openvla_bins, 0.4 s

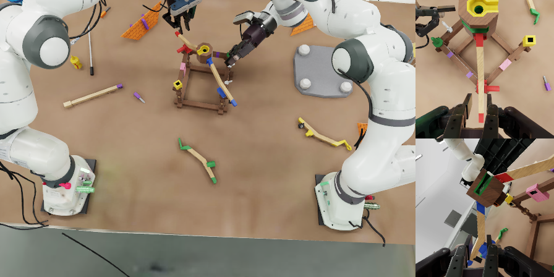R 84 -290 1159, -67 73 -12, -37 -19 91, 27. L -91 -419 1170, 12 53 84, -82 53 -22, 27. Camera 1205, 2 -35 -94

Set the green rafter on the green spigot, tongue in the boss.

128 127 128 128 128 128 78 127 129 128 128 128 128 83
